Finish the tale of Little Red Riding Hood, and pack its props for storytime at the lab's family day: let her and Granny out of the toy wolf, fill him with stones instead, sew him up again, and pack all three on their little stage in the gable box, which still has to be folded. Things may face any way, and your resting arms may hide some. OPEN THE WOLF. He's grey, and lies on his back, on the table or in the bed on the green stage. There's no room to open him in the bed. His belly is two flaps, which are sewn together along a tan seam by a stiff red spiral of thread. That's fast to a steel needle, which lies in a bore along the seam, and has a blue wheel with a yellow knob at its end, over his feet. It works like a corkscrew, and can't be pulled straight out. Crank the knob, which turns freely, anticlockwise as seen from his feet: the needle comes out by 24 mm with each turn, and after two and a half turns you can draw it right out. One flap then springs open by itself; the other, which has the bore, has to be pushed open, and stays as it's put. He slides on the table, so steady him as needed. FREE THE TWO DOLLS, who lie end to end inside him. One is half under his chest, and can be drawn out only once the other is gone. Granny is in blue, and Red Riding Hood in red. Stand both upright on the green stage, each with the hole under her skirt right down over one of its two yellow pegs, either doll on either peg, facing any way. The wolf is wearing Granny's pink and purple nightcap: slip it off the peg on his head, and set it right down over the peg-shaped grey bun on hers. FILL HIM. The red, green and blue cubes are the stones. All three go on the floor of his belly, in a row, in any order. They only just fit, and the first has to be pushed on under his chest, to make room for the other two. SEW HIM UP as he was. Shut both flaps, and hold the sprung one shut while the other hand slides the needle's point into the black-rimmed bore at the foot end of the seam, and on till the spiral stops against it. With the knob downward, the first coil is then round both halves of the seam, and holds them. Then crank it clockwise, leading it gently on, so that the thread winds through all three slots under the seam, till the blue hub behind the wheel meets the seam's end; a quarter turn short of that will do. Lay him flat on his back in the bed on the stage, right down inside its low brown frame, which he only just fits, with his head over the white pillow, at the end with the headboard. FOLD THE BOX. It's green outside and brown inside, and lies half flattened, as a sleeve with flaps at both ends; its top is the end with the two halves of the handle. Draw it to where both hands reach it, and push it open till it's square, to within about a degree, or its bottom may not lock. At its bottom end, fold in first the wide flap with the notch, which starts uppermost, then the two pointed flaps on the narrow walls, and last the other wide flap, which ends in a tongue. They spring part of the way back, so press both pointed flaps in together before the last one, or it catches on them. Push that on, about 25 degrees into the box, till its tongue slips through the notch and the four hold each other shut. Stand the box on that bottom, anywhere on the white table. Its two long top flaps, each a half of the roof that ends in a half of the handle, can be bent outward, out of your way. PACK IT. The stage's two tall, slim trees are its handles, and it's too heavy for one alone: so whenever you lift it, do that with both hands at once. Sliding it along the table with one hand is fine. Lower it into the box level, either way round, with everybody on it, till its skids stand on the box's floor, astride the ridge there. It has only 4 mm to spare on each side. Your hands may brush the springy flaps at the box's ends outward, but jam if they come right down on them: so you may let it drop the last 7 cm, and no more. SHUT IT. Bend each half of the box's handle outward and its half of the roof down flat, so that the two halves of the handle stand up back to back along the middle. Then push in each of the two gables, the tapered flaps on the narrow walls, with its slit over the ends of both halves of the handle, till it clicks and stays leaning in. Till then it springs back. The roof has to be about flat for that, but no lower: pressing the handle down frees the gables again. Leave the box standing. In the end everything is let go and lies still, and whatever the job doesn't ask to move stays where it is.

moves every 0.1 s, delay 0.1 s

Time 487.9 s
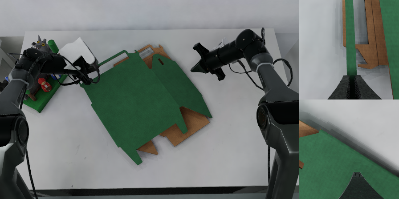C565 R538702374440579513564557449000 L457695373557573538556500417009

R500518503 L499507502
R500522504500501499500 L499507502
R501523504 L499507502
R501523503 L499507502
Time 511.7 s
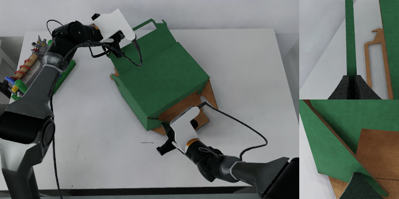C565 R512705326447554565578500563000 L480675389545570555553528420009

R494481519509500506500 L499499498
R510480502508500505500 L499499498
R521479490507500504500 L499499498
R526480484506501504500 L499499498
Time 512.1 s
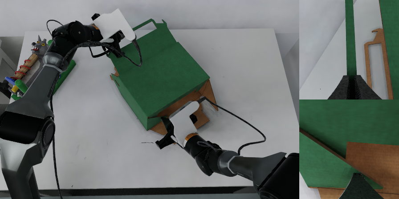C565 R513704329448553567579500562000 L480675389545570555553528420009

R529478496508503505500 L499499499
R532476510509505505500 L499499499
R525478516509505505500 L499499499
R525477518510505506500 L499499499
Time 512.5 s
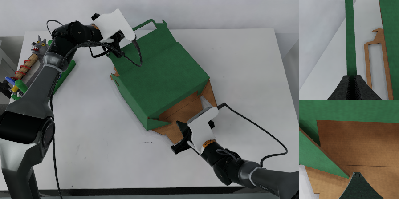C565 R525701325451552570582500557000 L480675389545570555553528420009

R528477518510505506500 L499499499
R524478517509504505500
R524477517510504506500
R527476518510505506500
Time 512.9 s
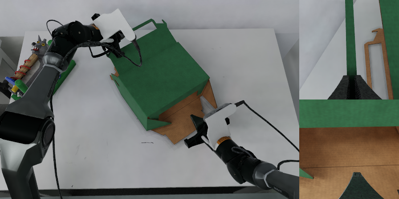C565 R535697329456548576586500551000 L480675389545570555553528420009

R523479516509504505500
R523480521508504505500
R525482526508505505500
R520484525508504504500
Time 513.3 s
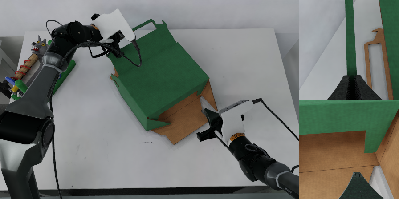C565 R546694333461545580590500543000 L480675389545571555553528420009

R518484531508504504500
R520485536508504504500
R516485534508503504500
R513493533506502503500
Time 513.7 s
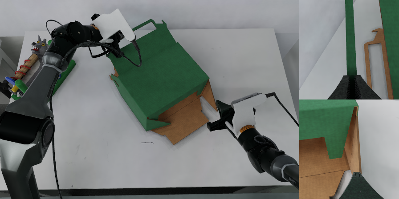C565 R555694340468545583593500536000 L480675389545571555553528420009

R512501534504502502500
R506514530501500501500
R499523525499499500500
R495519518500498500500
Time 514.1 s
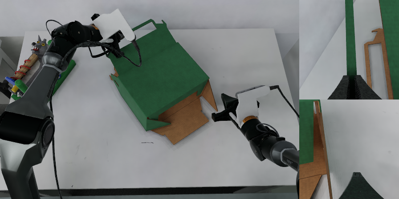C565 R560699347472549582595501532000 L480675389545571555553528420009

R494505515504497500500
R494493514507498502500
R483490506507496502500
R473490498506494502500
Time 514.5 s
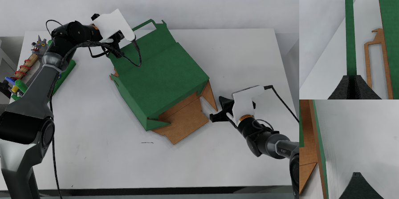C565 R559706347472554579595501532000 L480675389545571555553528420009

R465490495506492502500
R463490493506492502500
R461490499507492502500
R460489504508492503500
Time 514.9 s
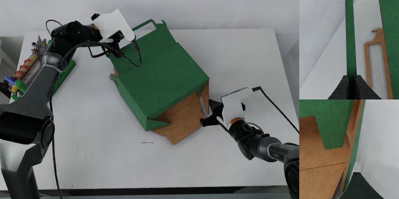C565 R549705344466554577592501539000 L480675389545571555553528420009

R461488515509493503500
R461485525510494504500
R468483529511496505500
R475482528511497505500
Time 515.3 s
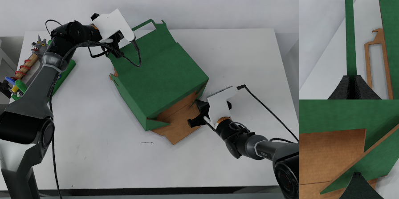C565 R539706346462553576589501545000 L480675389545571555553529420009

R488481508509497504500
R498480489508497503500
R499481488508498503500
R501484481506497502500
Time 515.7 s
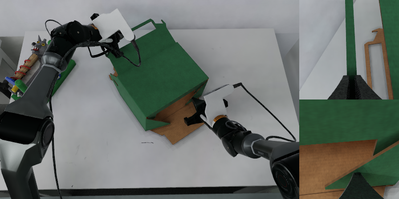C565 R537704345460552576589501546000 L479675389545571555553529420009

R503485476506497502500
R501486482506497502500
R498492479505496501500
R495495474503495501500
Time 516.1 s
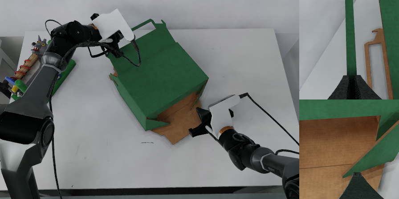C565 R540703336460553575589501546000 L479675389545571555553529420009

R495496479503496501500
R495497476503496501500
R496498475503496500500
R496498479503496500500
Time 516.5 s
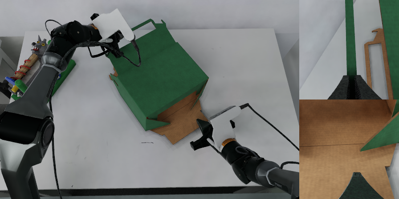C565 R540704326458555572587501550000 L479675389545571555553528420009

R496500483502496500500
R496502486501497500500
R496503487501497500500
R496501492
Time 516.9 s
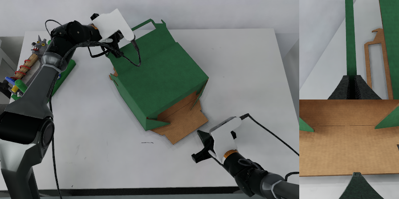C565 R540705317457558569585501553000 L479675389545571555553528420009

R495503499501498500500
R495504504501498499500
R495505506500499499500
R494506507
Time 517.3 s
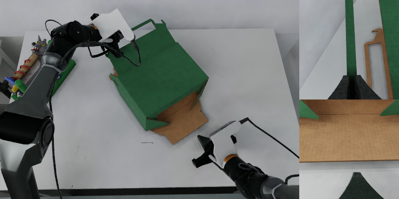C565 R540708315457561567585501553000 L479675389545571555553528420009

R493506509501498500500
R492504510501498500500
R492501511503499501500
R492498511504498501500
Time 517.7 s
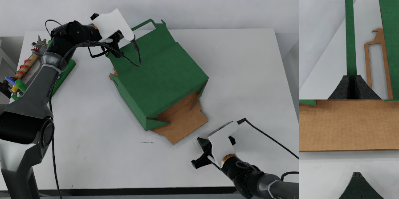C565 R540711314459565564585501553000 L479675389545571555553528420009

R493497510504498501500
R492495511505498502500
R493495510504499502500
R493495510504499502500
R493495510505499502500
R493495510505499502500
R493495510505498502500
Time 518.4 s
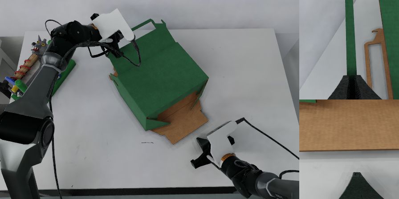C565 R540712314459565564585501553000 L479675389545571555553528420009

R493494510505498502500
R494494510505499502500
R494494510505498502500
R493494510505498502500
R493494510505498502500
R493494509505498502500
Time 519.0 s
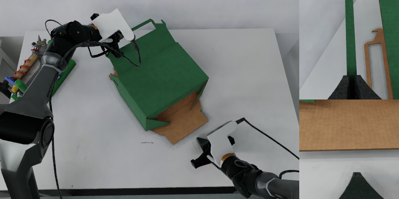C565 R540712314459566564585501553000 L479675389545571555553528420009

R493494509505498502500
R493494509505498502500
R493494510505498502500
R493494509505498502500
R494494509505498502500
R494495508504499502500
R494495508504499502500
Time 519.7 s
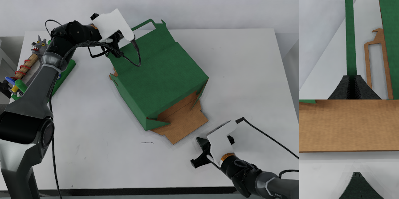C565 R540712315459565564585501553000 L479675389545571555553528420009

R494494508504499502500
R494494508504499502500
R494495508504499502500
R495495508504499502500
R495495508504499502500
R492496511504499502500
R488497514504498501500
R486497516505498501500
R485496517505498502500
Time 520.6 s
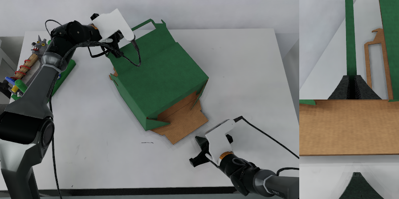C565 R539712316459566563584501554000 L479675389545571555553528420009

R486496518505498502500
R485495519505499503500
R485494519506499503500
R485493519507499503500
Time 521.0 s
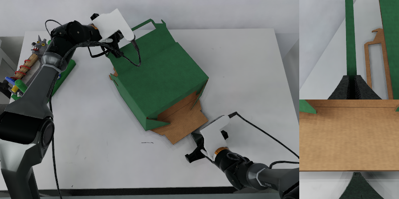C565 R536713319458565563584500555000 L479675389545571555553528420009

R489493516506499503500
R491492513506499503500
R492483513508499505500
R492475513511499506500
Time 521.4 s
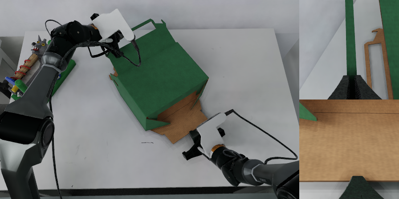C565 R534714321458565563584500555000 L479675389545571555553528420009

R490467516513499508500
R489463517515499509500
R487465520514499508500
R486466522513499508500
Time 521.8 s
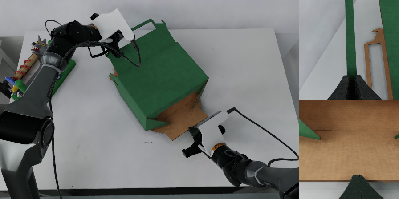C565 R533708323456559567583500555000 L479675389545571555553528420009

R483471526511499507500
R481475528510499506500
R480475529510499506500
R481476529510499506500
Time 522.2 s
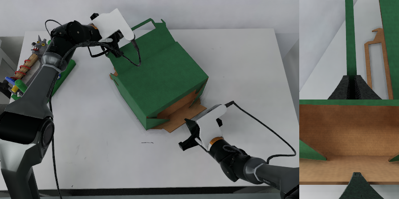C565 R530703328454553571583500555000 L479675390545570555553529420009

R481474528510499506500
R481473528510499507500
R482472527510499507500
R484471527510499507500
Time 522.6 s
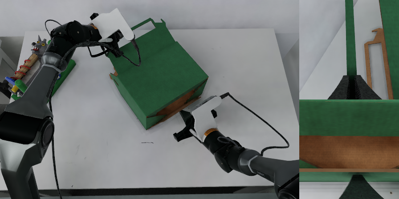C565 R526700335452550572583500555000 L479675390545570555553529420009

R485473527510500507500
R486476529510500507500
R486481528509500506500
R488482526509501506500
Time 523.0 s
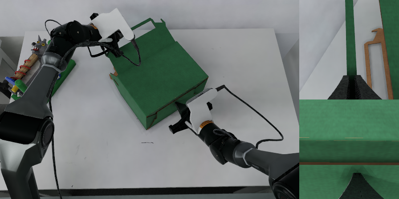C565 R522698340451547574583500555000 L479674390545570556554529421009

R489482524509501505500 L502501498
R491482520508500505500 L504501497
R491482519508500505500 L504502497
R492483519508500505500 L504502497
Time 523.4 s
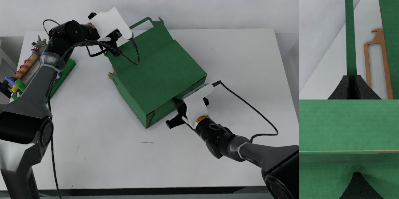C565 R520699344451546574583500555000 L478674390544570556555528421009

R492483520507501505500 L505502497
R492483520507501505500 L504502497
R493483519507501505500 L504502497
R495482517507501505500 L504502497
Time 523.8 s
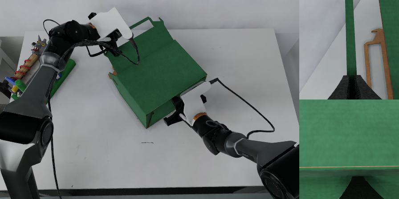C565 R519699346451546574583500555000 L478674390544570556555528421009

R496482514507501505500 L505502497
R497481513507501505500 L504502497
R497481513507501505500 L504502497
R497481513507501505500 L504502497
R497481513507501505500 L504502497
R497481512507501505500 L504502497
R497481512507501505500 L504502497
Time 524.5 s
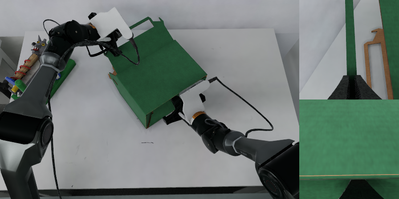C565 R518700347451547574583500555000 L478674390544570556555529421009

R497481512508501505500 L503502498
R497481512508501505500 L503502498
R497481512508501505500 L502503498
R497481512508500505500 L502503498
R497481512508500505500 L502503498
R497481512507501505500 L502503498
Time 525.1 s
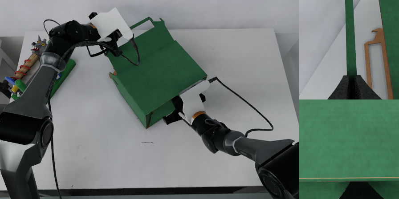C565 R518700347451547574583500555000 L478674390544570556554529421009

R496481512507501505500 L502503499
R496481512508501505500 L502503499
R496480512508501505500 L501503499
R496480512508500505500 L502503499
R496481512508500505500 L502503499
R496481512507500505500 L501503499
R497481512507501505500 L501503499
R496480512508501505500 L501503499
R496481512508501505500 L502503499
R496480512508500505500 L502503499
R496481512508500505500 L501502499
R503482499506500504500 L501502499
R510482485505500503500 L501503499
R516480477506500504500 L501502499
R518478474506500504500 L497501502
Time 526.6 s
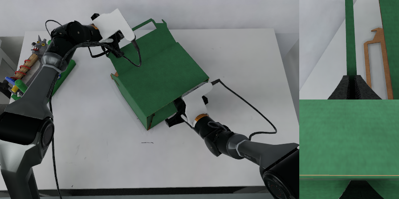C565 R521699344452547574583500555000 L480674389546570554553528420009

R517475475508500505500 L493500504
R517473477508500506500 L491499505
R517474477508500506500 L490499506501497501492
R517476476507500505500 L489498507502497501492
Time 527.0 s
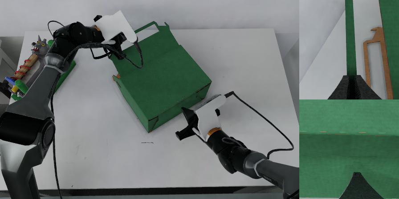C565 R528695333452546574584500555000 L482675387547571553551527419009

R524471477511503506500 L489497508502497500492
R531467479514506508500 L488497508502497501492
R537463481517509509500 L488496509503497501492
R540458484520511510500 L488496509503497500492
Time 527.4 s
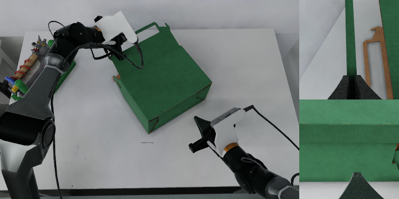C565 R537688323452538579586500551000 L482676387547571552551526418009

R542456484521512510500 L488496509503497500492
R542457483521512510500 L488496509503497501492
R527469490515508507500 L487495510503496501492
R512482497509504503500 L487495510503496501492
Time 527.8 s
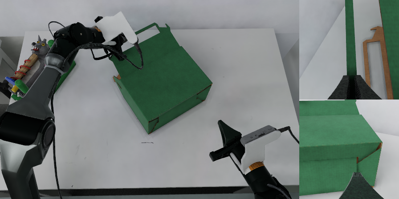C565 R551677317461517591592501539000 L482676387547571552551526418009

R502491502504500501500 L487495510503496501492
R500494503503500501500 L487495510503496501492
R498495503503499501500 L487495510503496501492
R497494503503499501500 L489495509503497501492
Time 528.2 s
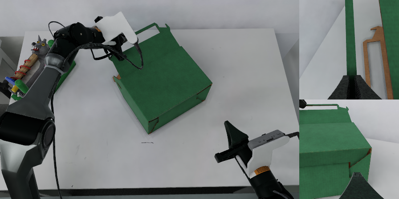C565 R553675316463514592593501537000 L482676387547571552551526418009

R498494503503499501500 L489495509503497500492
R498494504503500501500 L489494509503497500492
R498494504503500501500 L490495509503497501492
R497494504504499501500 L490495509503497500492
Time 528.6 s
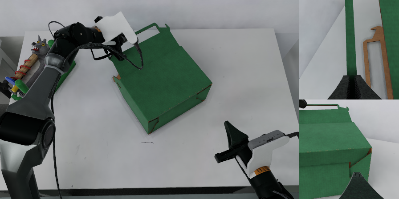C565 R553675315463514592593501538000 L482676387547571552551526418009

R498494504503500501500 L490495509503497500492
R498493504504500501500 L490495509503497501492
R498493504504500501500 L490495509503497500492
R499493504504500501500 L490495509503497500492
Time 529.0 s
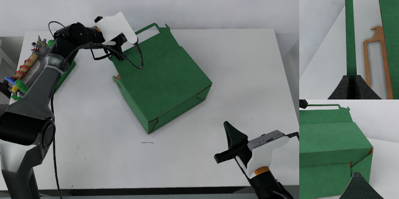C565 R553675315463514592593501538000 L482676387547571552551526418009

R498493504504500501500 L490495509503497501492
R499493504504500501500 L490495509503497500492
R498493504504499500500 L490495509503497500492
R499493504504500501500 L490495509503497500492
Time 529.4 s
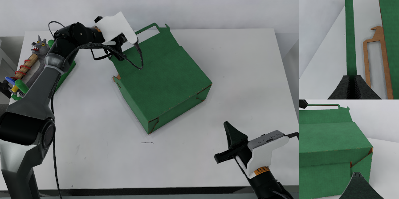C565 R553675315463515592593501537000 L482676387547571552551526418009

R498493504504499501500 L490495508503497500492
R498493504504499501500 L490495509503497500492
R498493504504500501500 L490495509503497500492
R497492504504499501500 L490495509503497500492
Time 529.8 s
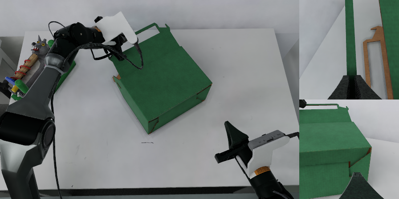C565 R553675315463515592593501537000 L482676387547571552551526418009

R497492504504500501500 L490495509503497500492
R498492504504500501500 L490495508503497500492
R498493504504500501500 L490495508503497500492
R499493505504500501500 L491495507502497500492
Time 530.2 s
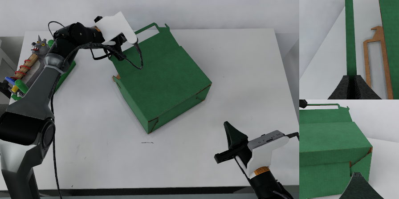C565 R553675315463515592593501538000 L482676387547571552551527418009

R499493504504500501500 L493496507502497500492
R499492504504500501500 L493496506502497500492
R498492504504499501500 L493495506502497500492
R498493504504499501500 L493495506502497500492
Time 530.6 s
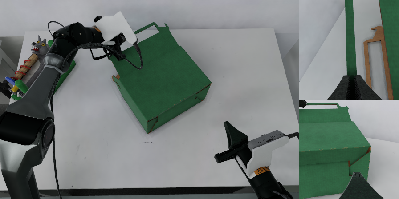C565 R553675315463515592593501537000 L482676387547571552551527418009

R497493504504499501500 L493496506502497500492
R497493504504499501500 L493496506502497500492
R497493504504500501500 L493496506502497500492
R497492504504500501500 L493495506502497500492
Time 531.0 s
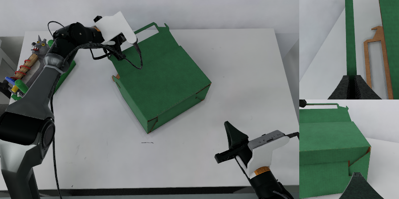C565 R553675315463515592593501537000 L482676387547571553551527418009

R499492504504500501500 L493496506502497500492
R499492504504500501500 L494496505
R499493505504500501500 L494496505
R498493504504499501500 L494496505
